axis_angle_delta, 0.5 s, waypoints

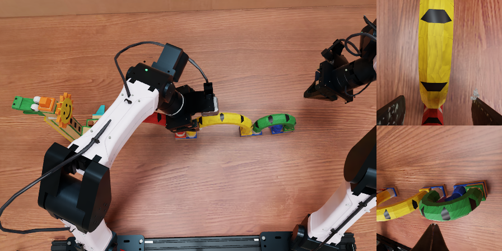R 361 -277 174, 6 50 -86, -23 -83 -50, 0. L 314 12 140, -3 -46 -88, -100 -3 5, 55. Camera 19 24 908, 34 1 -94, -2 -100 -1

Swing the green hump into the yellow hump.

right position: 0.5 0.0 -7.0; rotation: -0.28 0.95 -0.16 12.7
left position: 0.4 -0.2 1.2; rotation: -0.56 -0.78 -0.28 3.8; gripper: 5.5
